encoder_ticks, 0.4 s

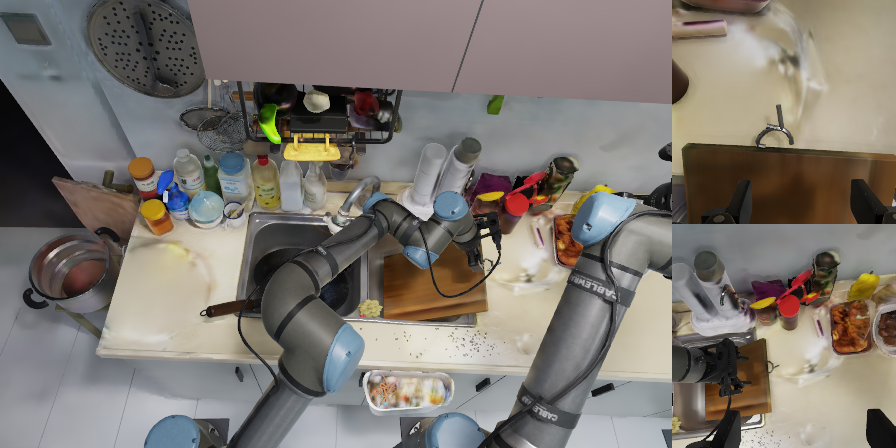R joints -115 -74 -70 -98 98 -13, 338 -568 627, 49 -8 -87, -17 -98 0, 82. L joints -133 -139 -57 -52 70 44, 490 -464 151, 0 -51 -86, -100 1 -1, 67. Camera -117 6 1314, 52 -4 -85, -1 -100 4
742,1203,1250,932,3162,1898,82,534,467,1395,1460,2840,2544,67

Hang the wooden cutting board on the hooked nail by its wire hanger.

742,1203,1250,932,3162,1898,83,533,394,1469,1454,2832,2582,66
